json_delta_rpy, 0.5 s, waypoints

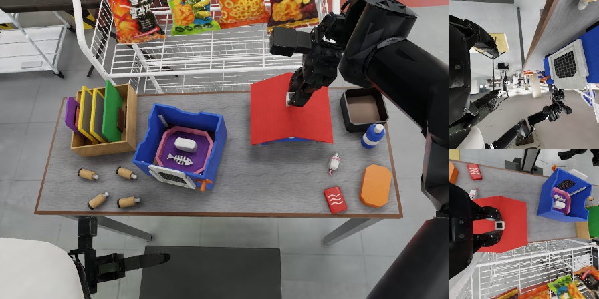R 558 -278 119, 1 34 -94, 100 -4 0, 24. L 182 23 77, 18 -98 -13, -8 -15 99, 93. Camera 135 -192 839, 37 11 -92, 0 -99 -12

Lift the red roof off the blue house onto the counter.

{"right": {"position": {"x": 0.8, "y": -2.4, "z": -26.6}, "rotation": {"roll": -0.2, "pitch": 0.1, "yaw": -0.3}, "grip": 0.00}}
